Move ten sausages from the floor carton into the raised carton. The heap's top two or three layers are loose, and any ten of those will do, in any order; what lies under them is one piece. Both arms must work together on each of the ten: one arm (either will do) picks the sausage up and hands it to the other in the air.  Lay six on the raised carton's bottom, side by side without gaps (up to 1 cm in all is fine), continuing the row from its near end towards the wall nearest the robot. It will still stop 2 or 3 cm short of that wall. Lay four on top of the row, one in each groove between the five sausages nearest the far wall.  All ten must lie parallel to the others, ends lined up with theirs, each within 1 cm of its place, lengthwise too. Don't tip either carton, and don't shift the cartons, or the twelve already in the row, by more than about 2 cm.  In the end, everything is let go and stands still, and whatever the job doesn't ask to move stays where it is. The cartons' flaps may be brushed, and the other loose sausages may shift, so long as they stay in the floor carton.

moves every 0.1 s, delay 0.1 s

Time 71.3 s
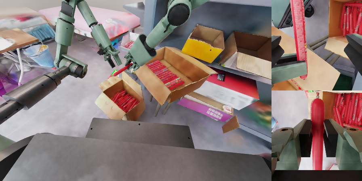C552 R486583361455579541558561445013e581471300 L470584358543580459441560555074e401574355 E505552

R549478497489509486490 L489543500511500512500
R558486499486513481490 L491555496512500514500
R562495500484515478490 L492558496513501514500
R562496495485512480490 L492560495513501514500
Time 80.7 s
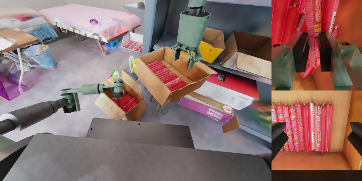C552 R554571346518598499542491410073e601474306 L453682375481593531411470534013e395611333 E505552

R465495506509493509495 L511452491497502494490
R458495507510492511491 L517445488495505488490
R454496508511491512494 L522442487493507483490
R454499508511491513493 L523441487492507481490
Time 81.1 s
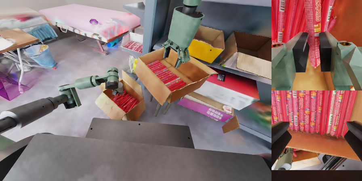C552 R537570349503599514551510415066e602471303 L460660370495597526409485540013e393606337 E505552

R453500507511491513500 L523440487492507481490
R453502507511491513495e499495494 L521439488492507481490
R453504507511490513500e496496495 L519437490492506482490
R455507507511490512500 L516436491492506482490
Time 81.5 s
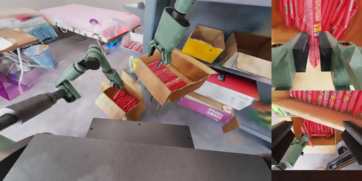C552 R517570353481594529557535426060e602470302 L469635365524596512414515548013e389600342 E505552

R455509507511491512500 L516436492493507482490
R459510506510492511500 L515436492493507482490
R464509505509493509500 L514435492493507482490
R474507503506495506500 L513439493493506483490
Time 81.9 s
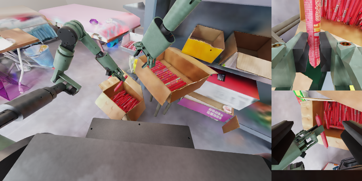C552 R499573356461583540558555440059e599470302 L475608361549587498427542553013e388594346 E505552

R483505502504496504500 L512442493493505484490
R492503501502498502500 L509457495495504489490
R498502500 L506471497497503493490
L503486498499502496490
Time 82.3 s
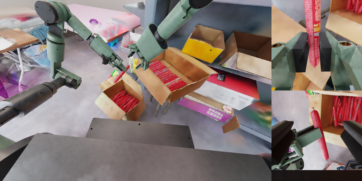C552 R493574356455579542557561446059e596470302 L480587358565575488440560553013e389588349 E505552

L501496499
hold
hold
R496498491502498499472
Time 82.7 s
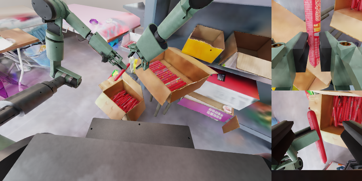C552 R493574357455579542557561446059e596470302 L480585358566574487442562554013e389588350 E505552

R491496481504496498472
R480498469507492495481
R472501461510490492500
R469511469509491493500
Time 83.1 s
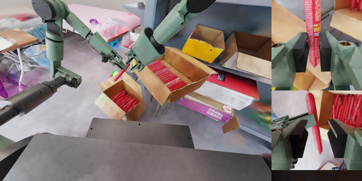C552 R488574347456578544564562455028e588467295 L480585358566574487442562554013e389588350 E505552

R471519482507493495500
R476527501504496497500
R479532514
R487527514
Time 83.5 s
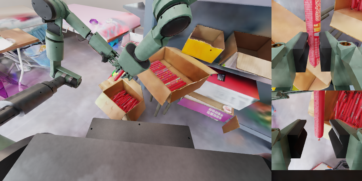C552 R476582343457577547571561465029e571467289 L480585358566574487442562554013e389588350 E505552

R491519508
R496509504500500500470
R498502501500500500470
R500500500500500500480
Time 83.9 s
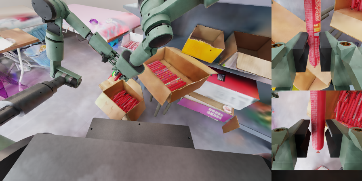C552 R473588346457577547571561466020e565471292 L480585358566574487442562554013e389588350 E505552

R500500500500500500486
R500500500500500500486
R500500500500500500487
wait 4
L499499501500500500540
L498498501500500500540
L490495504500500500540
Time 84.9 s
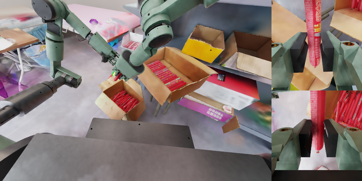C552 R473588346457577547571561465014e565471292 L480585358566574486443562554026e389587350 E505552

Re505503508 L482492508500500501539
R507492497499500500490e515499508 L476500509501500504524
R513483494 L474508508502501507515
R530476496491506496490 L480528503503502512500
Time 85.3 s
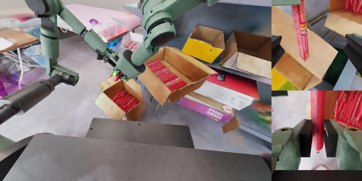C552 R475587345457578546572560465014e569471295 L472584361563576487441559555074e386585350 E505552

R544474499483510492490 L487544498504502517500
R553483505474516490490 L490554494505503520500
R556492508470518488490 L491557494506504521500
R561496504472516489490 L491559494506504522500e521513495
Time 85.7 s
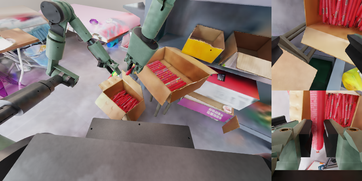C552 R493578346475592528571538441014e585473304 L466602360542590490430539560075e387585350 E505552

R562495499476514490490 L491558494506503522500e523515493
R563494495479513491490e520509511 L492555493505503520500
R562494493481511491490 L492553494505503519500
R562498488481511491490 L494540496504503514500
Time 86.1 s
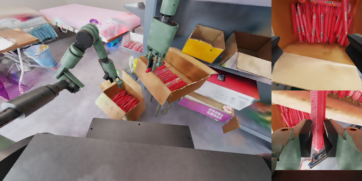C552 R519576345491600498560504420013e594480312 L463626358512599497426511566075e395590348 E505552

R561503485481511491490 L496527497502502510500
R551516477483510492490 L497513499501500505500
R539527470485509493490 L499503499
R525526474489506495490e518519515
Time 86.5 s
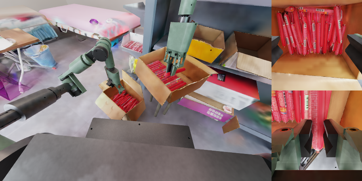C552 R541579337501596473547476415013e602484317 L461636357500600500427500568075e399593346 E505552

R514520482493504497490e513518513
R506510491497502499490
R503503498
hold
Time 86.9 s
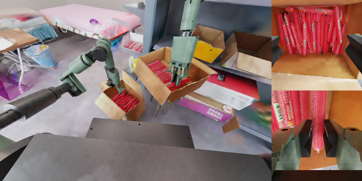C552 R546586330503593464541466415013e607489320 L461635357500600500427500568075e399593346 E505552

hold
hold
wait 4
R501507498 L497511503502497507494
R503515496 L493522507504493513494
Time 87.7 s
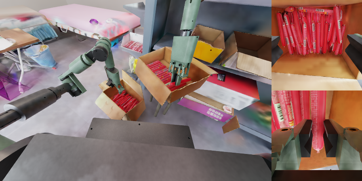C552 R546586330503594465541467415013e607490320 L461636357498600500426498567075e400593346 E505552

R503518495 L488540511507489520485
R503517495500499499490 L482553515508486525490
R502513496 L480558514506489521493
R502510497e504509505 L480558513505493514500
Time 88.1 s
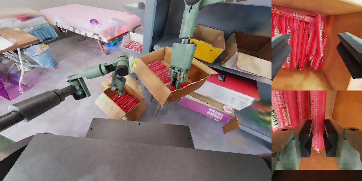C552 R547593328503594465542467415013e608491322 L455654362468595507420470552057e409595344 E505552

R501505499e505508505 L484544509503496509500
L488530506502497506500
R500501500500500500514 L495515503
R500501500500500500511 L499505500
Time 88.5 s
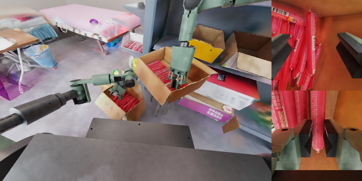C552 R547595327504594465542466416014e609493323 L449670366456590508422457545057e412599340 E505552

R500500500500500500509
hold
hold
hold
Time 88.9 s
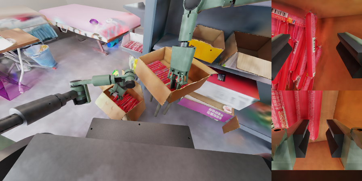C552 R548595327504594465542466415022e609493323 L448671366456589508422457545057e412600340 E505552

hold
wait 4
R498493505 L495511500496499498474
R496484511 L491521500492498496474
R497471521503499498510 L488528499493498497482
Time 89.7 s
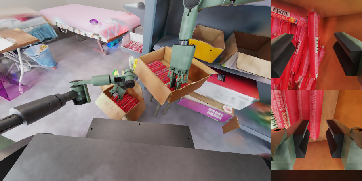C552 R547593329504594465541466415022e608492322 L448673366458591505421461547040e411601339 E505552

R499462528506499497510 L488530499495499498500
R509460531516498493537 L490523499497499499505
R521463531524498489532 L493515499
R519471524521498491536 L497507499500500500470
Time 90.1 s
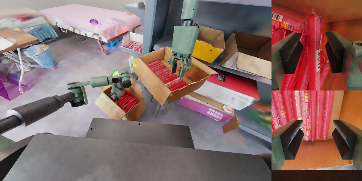C552 R550578341512597481541477412047e603485317 L444683366461592498419466547030e407603338 E505552

R514481516515499494519 L499502500500500500470
R507492507507499497511 L500500501500500500481
R502498502 L500500500500500500487
L500500500500500500487
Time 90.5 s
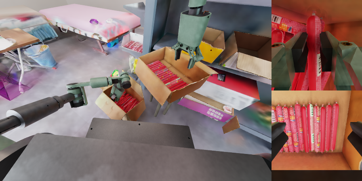C552 R555571346519598499541491409073e603476309 L443685365460592498419466547014e406604338 E505552

L500500500500500500488
R493499502502499502500 L501491501
R485498502503497504500 L502481503
R474497504506495507495 L508464503499501498490
R465495506508493509495 L514450502497502496490
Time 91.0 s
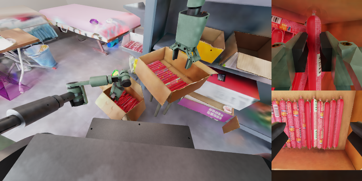C552 R550571347515599502544495410073e603475308 L444679366461592498419466548014e406602339 E505552

R458495506510492511490 L523443497493503490490
R454497506511491513493 L529441491490504485490
R453498507511491513493 L530441489488505483490
R453500507511491513500e499494492 L529441488488505482490
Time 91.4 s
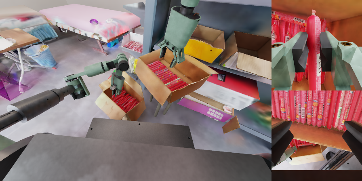C552 R532570350497598518553516417063e604473305 L454656363476596488418486555014e406593345 E505552

R453502507511491512495e497495493 L525439488488504482490
R454504506511491512500 L522437488488504483490
R453507506511491512500 L518436488489504483490
R454509506511491512500 L515436487489504483490
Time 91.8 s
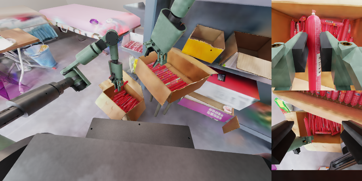C552 R512570353476592532558540429058e603472304 L464630358500596471422518560014e405584350 E505552

R459509505510492511500 L512435487488503483490
R463509505509493510500 L512434487488503483490
R474507504507494507500 L511438487489503484490e504485506
R483506502504496504500 L510441488490503484490e506487504
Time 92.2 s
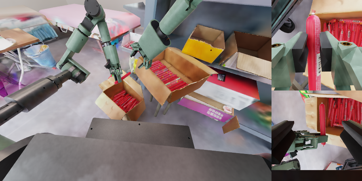C552 R495573356458581541557559442058e599472304 L470603352521587455433547558014e404576354 E505552

R492503501502498502500 L507456491493502488490
R498501500e496497496 L505470494495501493490
Re497497496 L502486497497501497490
L501496499
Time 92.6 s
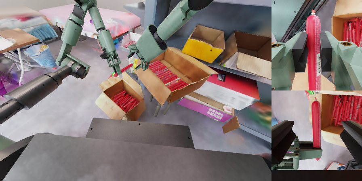C552 R493575356455579542557561445058e597472304 L472587349532578446442561554014e405572355 E505552

hold
hold
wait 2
R494506502500500499473
R489512505501499499473
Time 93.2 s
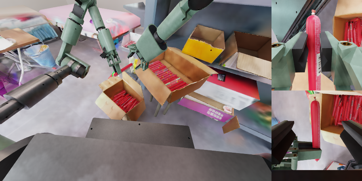C552 R492575357455579542557562445054e596472304 L473586349532577446442562554014e405571355 E505552

R484520509501499499481
R482524512
R487520509
R492515506
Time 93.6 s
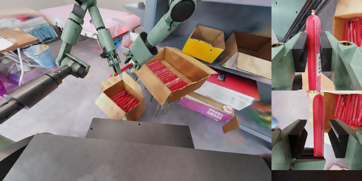C552 R486582360456579542558561446029e588476307 L473586349532577446442562554014e405571355 E505552

R496508503500500500471
R499503501500500500471
R500500500500500500481
R500500500501500500486
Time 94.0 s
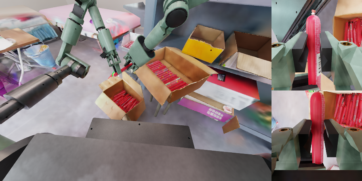C552 R484585361456579542558561446014e586478309 L472586349532577446442562554014e405571355 E505552

R500500500500500500487
R500500500500500499487
hold
hold
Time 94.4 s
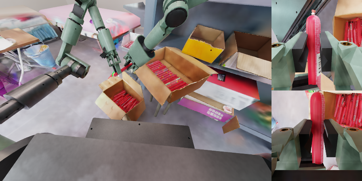C552 R484585361456579543558561446013e585478309 L472586349532577446442562554014e405571355 E505552

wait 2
L499499501500500500540
L499498502500500500540
L492494511501500500540
L485491520501500500538
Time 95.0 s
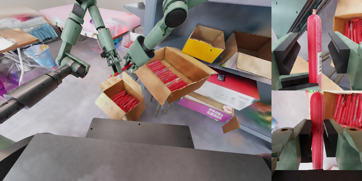C552 R484585361456579543558561446013e586477309 L472585349532577445443562554045e405571355 E505552

R506492498 L483503520505499503524
R513484495 L484517518508498506514
R524480503501504500490 L488541509514498509500
R532479512501507498490 L492560502518498512500
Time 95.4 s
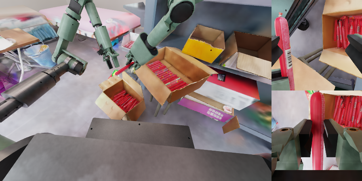C552 R488581361457579543558561446013e589475307 L466589357529584454439553559075e402569356 E505552

R537488527502510497490 L494568499519498513500
R540498539503513496490 L494568499520498513500
R543501541503513495490 L493568499520498512500
R545500539503511496490 L494566498519498512500
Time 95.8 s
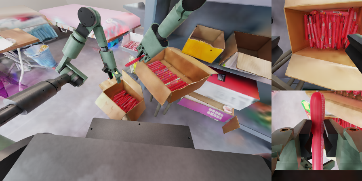C552 R504577373468580552552560439013e594472304 L463616358512597481429522567075e400583351 E505552

R547499536502510497490 L495550498514498510500e503531484
R549498535502509498490 L497535498509499506500e503522487
R544503532502508498490 L498517500504500503500
R540509529502508497490e503502502 L499505500
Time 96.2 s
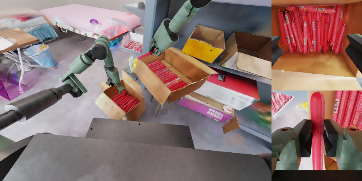C552 R524577388480579558546560435013e598472305 L461635357501600499427501568075e400594345 E505552

R523522518501507497490e484503503
R508532508501506497490
R497531500500503497490
R494525497
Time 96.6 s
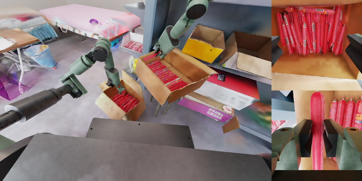C552 R532586394489578561542559431013e593474306 L461636357500600500427500568075e400595345 E505552

R496513498
R499503500
hold
hold
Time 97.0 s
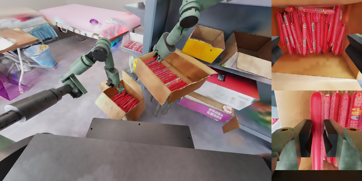C552 R531591393490579561542559431013e588476308 L461636357500600500427500568075e400595345 E505552

R501507503500501500490 L507509502501500499495
R502514506 L514517505502501498495
R502517507500501499490 L523531509503503498488
R502516507 L530541512503504497492
R501512505 L532548512502503497491
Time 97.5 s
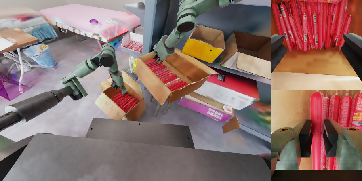C552 R531596396491579561542559430013e586478310 L469645360503600504429500570064e401598343 E505552

R501509504e491503501 L530550512502502498500
R501504502e491500498 L528550511
R500502500 L526549510501501499500
R499500500500501500514 L519537507
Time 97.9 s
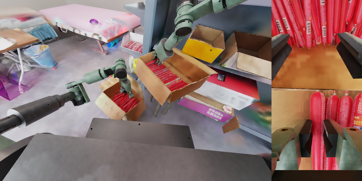C552 R532599397492579561542558430013e583479311 L481665366506600506431500572058e406603339 E505552

R500500500500501500510 L512525504501501499500
R500500500500500500508 L506511502
L501503500e499496503
Le499496504
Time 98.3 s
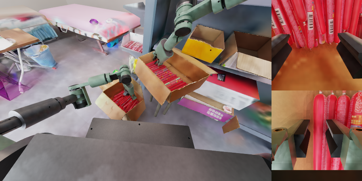C552 R532600397492579561541558430021e583479311 L485674367507600507432500573058e408606336 E505552

hold
hold
hold
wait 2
R501491493 L503512500499500500467
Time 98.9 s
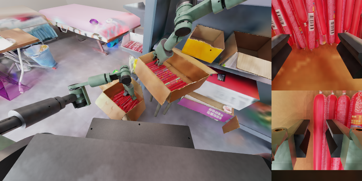C552 R532600397492579561541558430021e583479310 L485674367507600507432500574058e408605337 E505552

R502481486 L506523499499500500467
R505467479492501497515 L506529499500500500476
R508457474484503494515 L505532499
R509459478474505492538 L502525500500500500506e502500500
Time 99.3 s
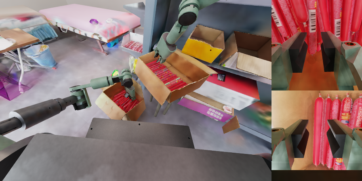C552 R534589391496584555544551426028e587477308 L487683368507600507432500573020e410607335 E505552

R509467482467505489530 L501516500e500496503
R507481486473505492532 L500507501500500500477
R503490489481503494517 L501502501500499500477
R502496495491501496510 L500500500500500500486
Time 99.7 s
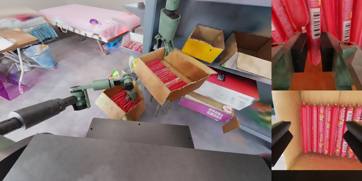C552 R537576385510598520544514411068e585484315 L488689367507600507432500574015e410607335 E505552

R499501498 L500500499500500500487
L500501500500500501487
Le501496503
hold
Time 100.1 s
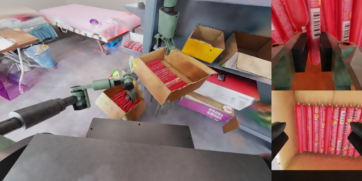C552 R538575384512598515543508410073e581488318 L488689368507600507432500573014e410607335 E505552

hold
hold
hold
R493498495501499502500 L500496500503500496490
R486497490502497504500 L500492500506500493490
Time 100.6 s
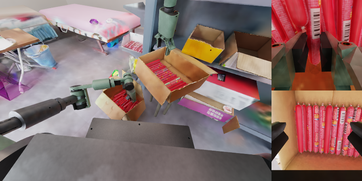C552 R537576384512598515544508410073e582487317 L489689367508599507432500574014e409607335 E505552

R475494483504495506495 L499492501507500492490
R468492477506493508495 L500492501508500491490
R462490473508491509490 L500490501509500490490
R460490472508491510493 L499490500509500490490
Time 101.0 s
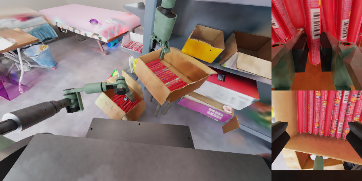C552 R526574376501598522549519415068e585480312 L488686367519597518432500573014e397612332 E505552

R459493470508491510493 L497488499511500489490
R459495470508491510500 L495485498513500487490
R459498470508491510495 L484484493510502493490
R459500471508491510500 L472486487505503500490
